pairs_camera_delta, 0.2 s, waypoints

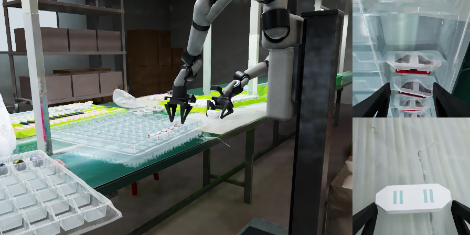R 184 -11 1488, -50 77 -40, -73 -13 67, 81. L 4 11 1230, -8 99 6, 85 10 -52, 47. Camera 304, -1 -98 -20

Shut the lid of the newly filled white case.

R: position x=-5 y=-10 z=-6 rotation rx=+9.2 ry=+1.0 rz=-8.3 grip=+1 | L: position x=+0 y=+6 z=+2 rotation rx=-0.1 ry=-0.7 rz=-0.4 grip=+1
